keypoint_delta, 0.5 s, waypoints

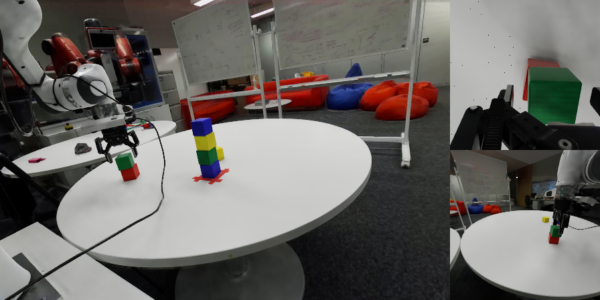R -435 238 775, 0 100 0, -98 0 -19, 87. Camera 319, -6 32 94, 98 17 0

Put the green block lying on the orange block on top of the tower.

R501504505437499488560499512
